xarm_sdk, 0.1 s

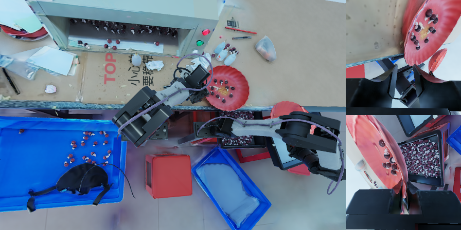R -81 -523 80, 48 -39 -78, -72 33 -61, 6. L 150 -104 77, 25 -60 -76, 30 -70 65, 37. Camera -116 205 827, 23 -20 -95, -6 -98 19
right.set_servo_cartesian([-81.1, -523.1, 79.6, -142.2, -7.0, -120.1])
right.set_gripper_position(59)
left.set_servo_cartesian([149.7, -103.9, 76.9, 139.3, 0.2, 23.2])
left.set_gripper_position(363)

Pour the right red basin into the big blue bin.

right.set_servo_cartesian([-72.0, -513.6, 77.5, -138.8, -0.3, -122.2])
right.set_gripper_position(0)
left.set_servo_cartesian([151.4, -110.4, 84.2, 136.5, -0.2, 23.2])
left.set_gripper_position(358)
